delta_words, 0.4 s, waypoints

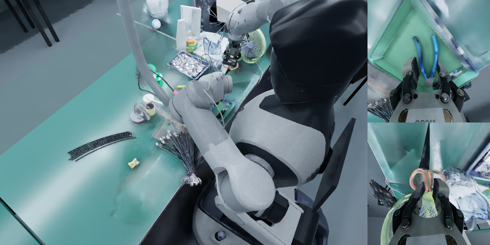R 257 867 993, 0 100 0, -91 0 41, 18. L 132 933 753, -5 94 34, 99 0 16, 46. Camera 950, 0 83 56, 100 1 0

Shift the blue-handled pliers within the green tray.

R right 0 tipaway 0 close 18 L left 1 up 12 near 1 tipaway 0 close 26
